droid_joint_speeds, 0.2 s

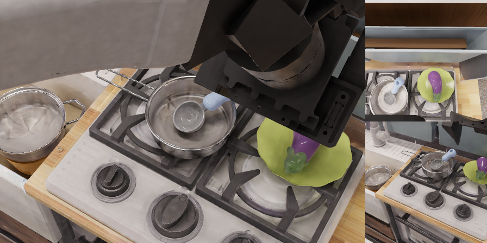R joints -30 97 83 -46 -16 -26, 355 -170 139, 55 1 -83, 0 -100 -1, 73. Camera 53 -257 592, 47 28 -84, 52 -86 0

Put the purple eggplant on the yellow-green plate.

done
